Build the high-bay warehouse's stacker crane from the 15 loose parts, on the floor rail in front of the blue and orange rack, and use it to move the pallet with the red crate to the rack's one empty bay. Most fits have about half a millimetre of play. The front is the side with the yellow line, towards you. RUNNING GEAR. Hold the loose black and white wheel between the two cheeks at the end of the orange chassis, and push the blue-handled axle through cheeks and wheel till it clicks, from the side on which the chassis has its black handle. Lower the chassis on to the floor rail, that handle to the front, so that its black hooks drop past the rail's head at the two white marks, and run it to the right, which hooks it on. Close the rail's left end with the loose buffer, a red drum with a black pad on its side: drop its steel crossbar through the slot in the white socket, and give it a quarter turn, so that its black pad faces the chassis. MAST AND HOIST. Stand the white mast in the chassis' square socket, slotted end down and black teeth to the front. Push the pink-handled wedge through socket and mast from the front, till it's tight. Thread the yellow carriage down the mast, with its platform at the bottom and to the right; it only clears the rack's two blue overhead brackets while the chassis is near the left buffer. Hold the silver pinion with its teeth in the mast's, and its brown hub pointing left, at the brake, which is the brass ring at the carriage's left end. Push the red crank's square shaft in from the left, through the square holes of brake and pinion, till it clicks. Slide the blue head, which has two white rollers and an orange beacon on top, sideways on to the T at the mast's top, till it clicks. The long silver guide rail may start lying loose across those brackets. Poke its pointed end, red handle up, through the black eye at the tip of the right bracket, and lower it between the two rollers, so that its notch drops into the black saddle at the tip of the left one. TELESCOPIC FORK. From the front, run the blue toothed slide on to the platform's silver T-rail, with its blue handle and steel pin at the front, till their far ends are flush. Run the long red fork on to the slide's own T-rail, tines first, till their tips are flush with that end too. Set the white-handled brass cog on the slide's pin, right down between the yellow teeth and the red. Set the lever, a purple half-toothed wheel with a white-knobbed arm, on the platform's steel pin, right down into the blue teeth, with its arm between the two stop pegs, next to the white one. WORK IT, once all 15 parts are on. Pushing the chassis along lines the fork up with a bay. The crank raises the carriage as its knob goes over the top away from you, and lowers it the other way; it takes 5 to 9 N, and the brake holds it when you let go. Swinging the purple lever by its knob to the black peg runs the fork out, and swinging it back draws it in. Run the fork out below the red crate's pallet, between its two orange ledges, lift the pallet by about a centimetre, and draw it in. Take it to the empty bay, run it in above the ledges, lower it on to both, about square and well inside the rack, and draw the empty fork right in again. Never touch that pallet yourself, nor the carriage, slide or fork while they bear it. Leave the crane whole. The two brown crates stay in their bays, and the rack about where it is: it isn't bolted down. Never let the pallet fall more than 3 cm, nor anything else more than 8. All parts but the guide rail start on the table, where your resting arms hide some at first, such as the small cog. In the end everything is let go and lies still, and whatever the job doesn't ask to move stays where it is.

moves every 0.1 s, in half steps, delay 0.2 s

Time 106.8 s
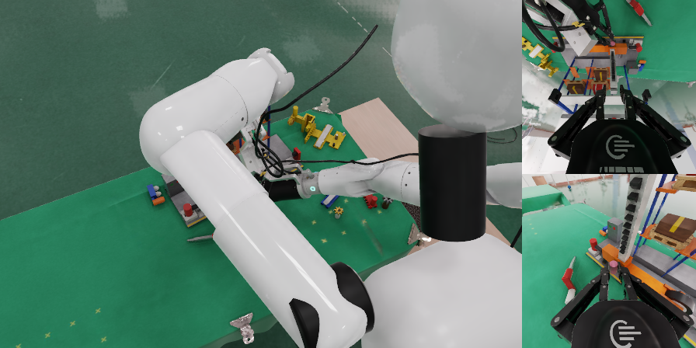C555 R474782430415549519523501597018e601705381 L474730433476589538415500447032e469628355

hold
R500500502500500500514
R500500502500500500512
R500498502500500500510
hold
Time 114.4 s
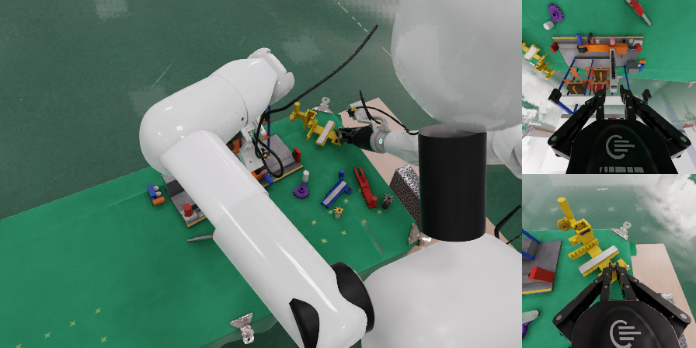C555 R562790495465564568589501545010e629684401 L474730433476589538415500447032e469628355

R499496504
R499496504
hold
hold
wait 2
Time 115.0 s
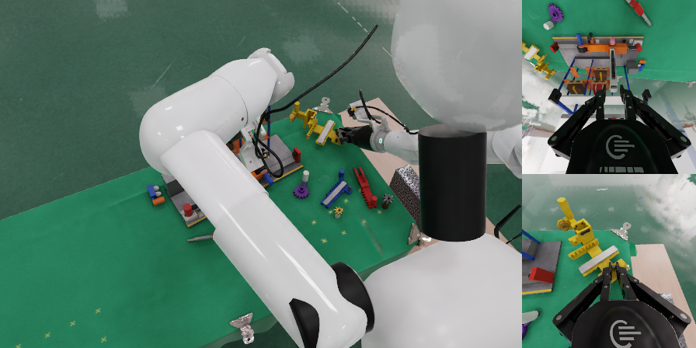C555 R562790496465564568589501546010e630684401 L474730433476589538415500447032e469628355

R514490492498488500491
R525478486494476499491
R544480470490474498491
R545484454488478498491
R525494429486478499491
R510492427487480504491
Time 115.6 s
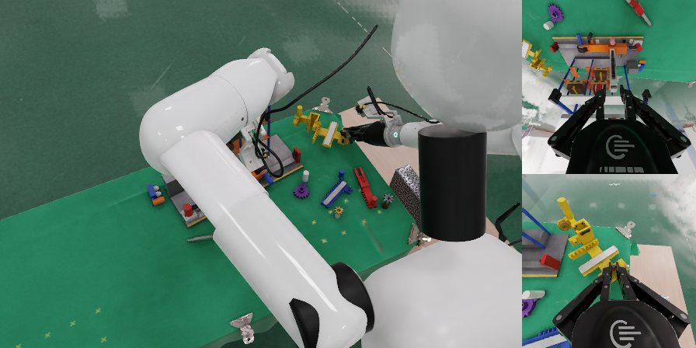C555 R566787491456568559581503558010e639678402 L474730433476589538415500447032e469628355

R504492446491486504491
R506486444493484503491
R504478436496480501491
R504478446498482502491
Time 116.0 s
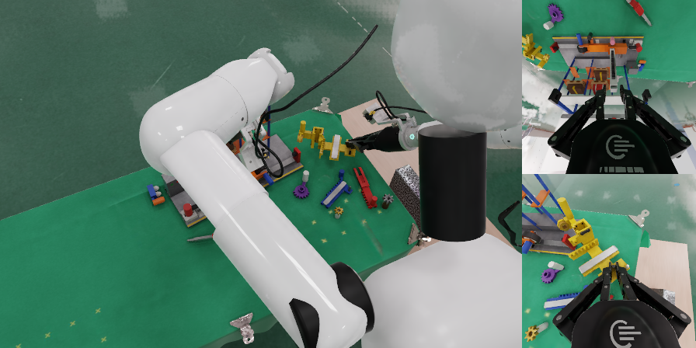C555 R567785478448571547573509568010e649672400 L474730433476589538415500447032e469628355

R499480449498482502491
R493484438496480501491
R490488445496482501491
R476490453495484503491
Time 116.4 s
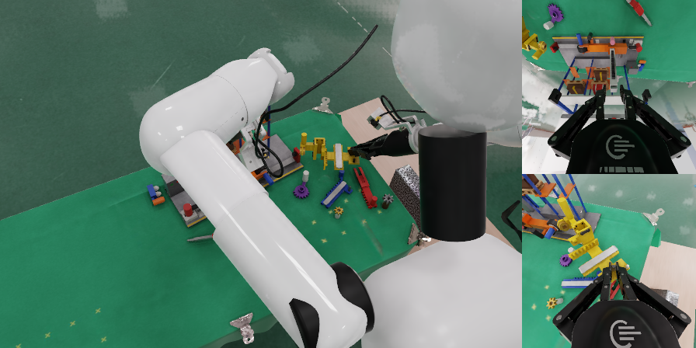C555 R567781466441571538563511577010e655669398 L474730433476589538415500447032e469628355

R462492452495484505491
R460492454495486505491 Le502490498
R453496457495486505491 Le502490498
R445496455495484505491
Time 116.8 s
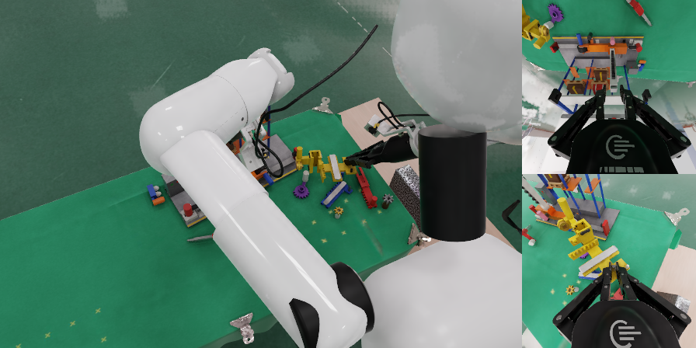C555 R562780456436571528553514584010e656668397 L474730433476589538416500446032e469628355

R447496459495484505491
R445496465497486504491
R441500467499486504491
R443498467497488504491
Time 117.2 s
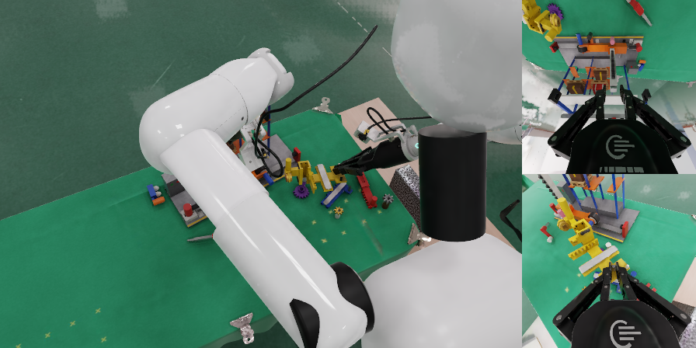C555 R552779448431570520544518588010e653669399 L474730433476589538416500446032e469627355

R447502468498488502491 L511524486494508497500
R448504474498488502491 L521550473489514496500
R442504473498488502491 L523566462487514495500
R461502480498494502491 L513540476493508497500
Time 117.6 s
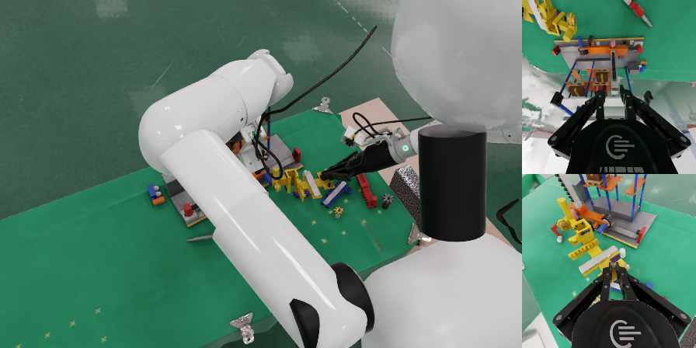C555 R542779442429569513536520591010e647671402 L476732432478590537413499450032e468628355

R459502482500494500491 L513540476493510497500
R455508481500492498491 L517550473489512496500
R442506475498490500491 L521562463487514493500
R458504484498494500491 L515540476493508497500e494532497
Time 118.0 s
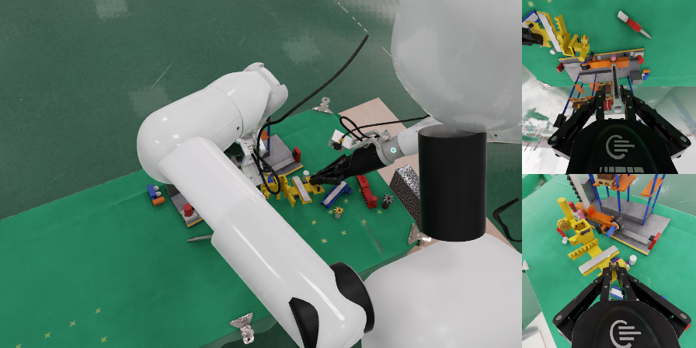C555 R533781439428569509531520593010e641672404 L479742426483593532409498458032e467633355

R468504486 L510534479494506497500
R472506489500496500491 L509530483494508499500
R470504486 L507530483494506497500
R476504489498496500491 L507524487494506497500
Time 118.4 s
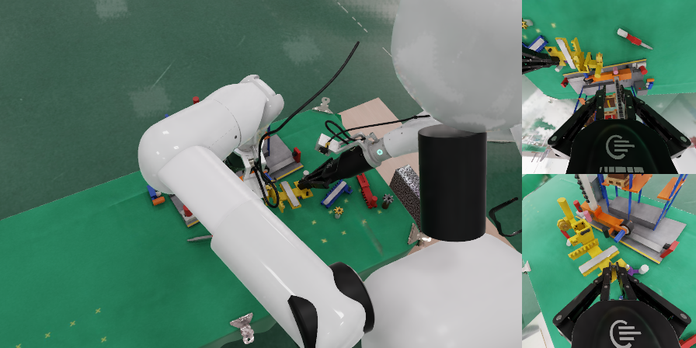C555 R525782436429570506528520594010e634673406 L483751421488595527407499464032e466638354

R481504490 L506520489494504499500
R485502493 L504516491496502499500
R487502493 L506516491498504500500
R487504493500498498491 L504514491498504500500
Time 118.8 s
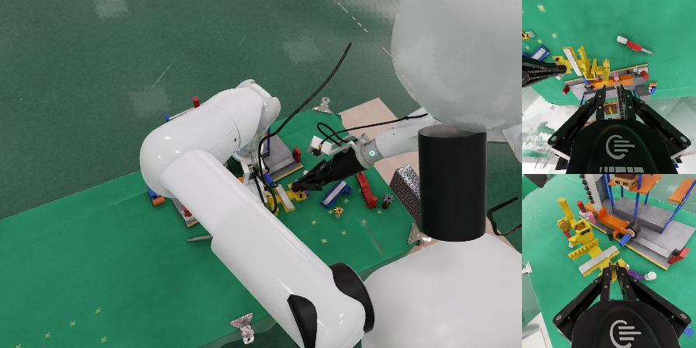C555 R521782434429570504526520595010e630673407 L484755419490596525405499468032e466641354

R487502493 L501514492496504499500
R487500495 L501514494
R491500496 L503508496
R495500493 L502504498
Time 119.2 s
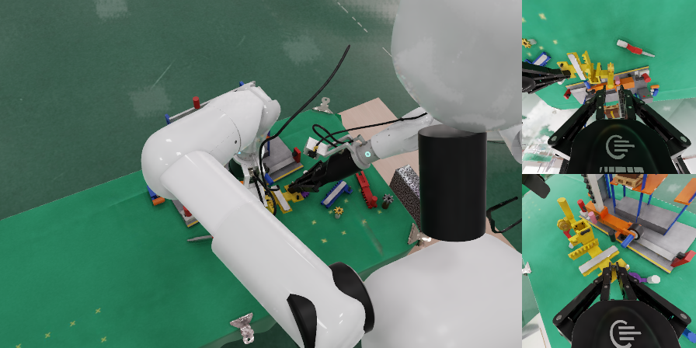C555 R519783434429570504525520595010e628673408 L485758418491597523405498470032e467642354

R499500496 Le496508497
hold
hold
hold
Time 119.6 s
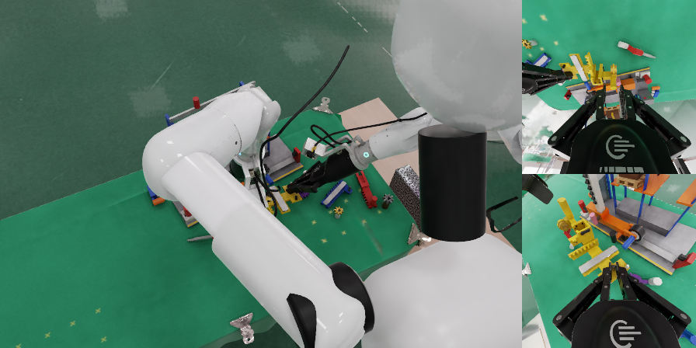C555 R518783433429570504525520595010e627673408 L486759417492597523405499470032e467643355

hold
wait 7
L497514504
L497524506
L499528508
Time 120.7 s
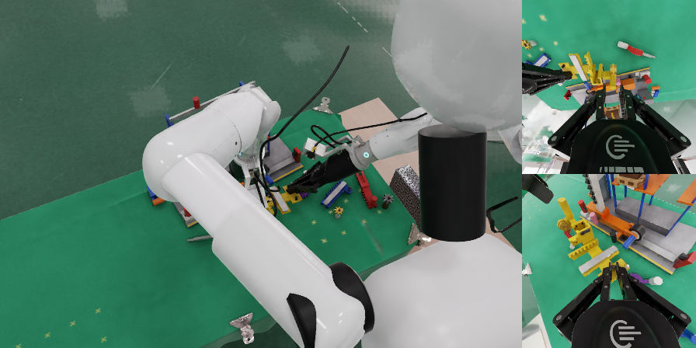C555 R518783433429570504525520595010e627673408 L486759417491597522405499470032e467644354

L500522508500502498500
L501516506
L499514504
L499514504
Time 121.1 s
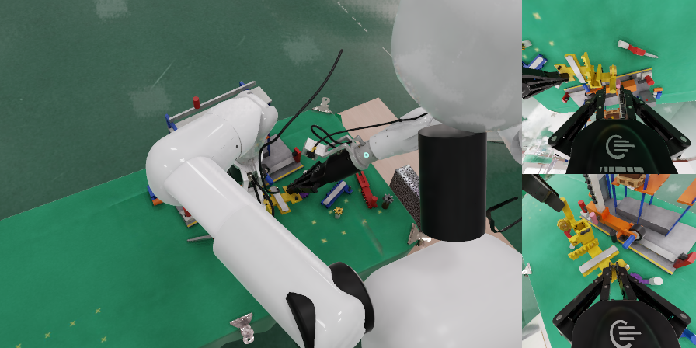C555 R518783433429570504525520595010e627673408 L485764418492597522404499471032e467647355

L499516504
L501516506
L501510504
L502502502500500500468
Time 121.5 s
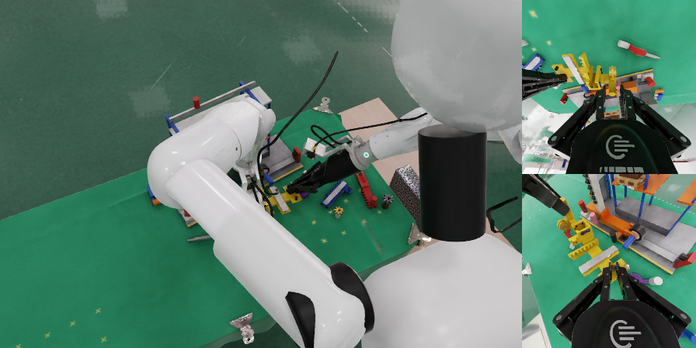C555 R518783433429570504525520595010e627673408 L484766419492597522404499471032e467649355

L504500503500500500468
L504500503500500500479
L502500502500500500485
L500500502500500500485
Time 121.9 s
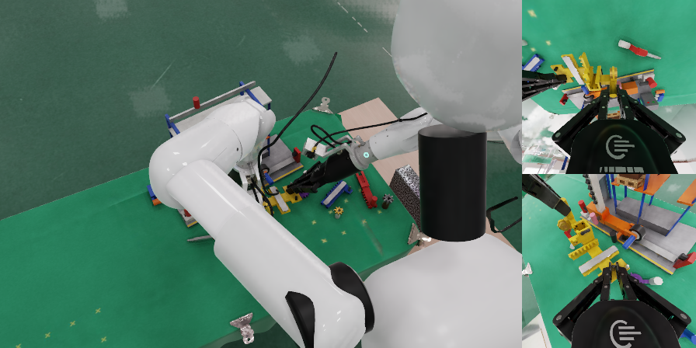C555 R518783433429570504525520595010e627673408 L485767419492597522404499471016e468649355

L500500502500500500485
hold
hold
hold
